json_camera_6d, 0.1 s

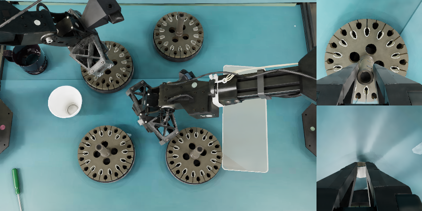R -36 36 800, -27 25 93, 56 82 -5, 8. L -132 -132 749, 34 3 94, 54 81 -22, 16. Camera 797, 1 -28 -96
{"right": {"position": [-0.036, 0.036, 0.800], "rotation": [0.779, -0.509, 0.366, 0.564, 0.824, -0.054], "gripper": 0.008}, "left": {"position": [-0.132, -0.132, 0.749], "rotation": [0.772, -0.583, -0.254, 0.540, 0.812, -0.222], "gripper": 0.016}}

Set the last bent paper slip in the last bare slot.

{"right": {"position": [-0.043, 0.025, 0.783], "rotation": [0.649, -0.636, 0.417, 0.665, 0.741, 0.095], "gripper": 0.000}, "left": {"position": [-0.132, -0.132, 0.749], "rotation": [0.771, -0.585, -0.253, 0.541, 0.811, -0.224], "gripper": 0.000}}
